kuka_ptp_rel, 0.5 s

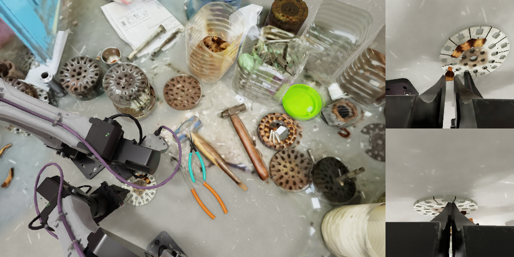R joints 103 97 53 -49 14 -69, 18 23 16, 24 0 -97, 14 99 3, 0. L joints -62 73 41 -52 0 -54, 64 51 44, 5 -10 -99, -15 -99 9, 11. Camera 114 -167 799, 23 24 -94, 72 -70 0

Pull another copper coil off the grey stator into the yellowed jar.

R: PTP_REL {A1 -0.03, A2 0.09, A3 0.10, A4 -0.07, A5 -0.01, A6 0.25}
L: PTP_REL {A1 14.57, A2 -32.55, A3 -0.77, A4 1.10, A5 -0.19, A6 5.78}
L: GRIP(0.0)
